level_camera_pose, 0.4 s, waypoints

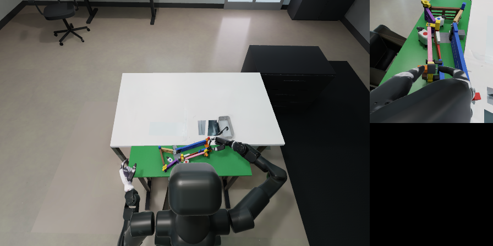R 176 1109 552, -75 63 -22, -31 -4 95, 23, tips 2 91 166, 2 134 185, -10 96 122, -27 101 119, -48 106 117. L -322 1081 434, 46 -41 79, -86 3 51, 55, tips -5 91 166, -4 161 173, 7 110 114, 24 113 115, 42 111 114. Camera 1249, 1 83 56, 100 -1 0
R544777388425563478469496595023t500500500i500500500m500500500r500500500l500500500 L419770359546459579414503551055t500500500i500500500m500500500r500500500l500500500

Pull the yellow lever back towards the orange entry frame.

R541782387425563478470497595029t500501500i500499500 L419770358546459579414503551057
